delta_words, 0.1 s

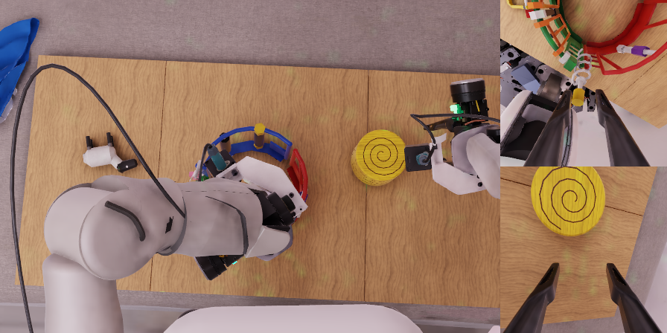R 244 941 199, -36 91 22, -13 -29 95, 41. L 11 874 78, 1 100 1, 84 -1 55, 23. Camera 1058, 0 98 18, 100 0 0

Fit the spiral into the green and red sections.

R right 0 tipaway 0 open 1 L up 1 ccw 22 open 1
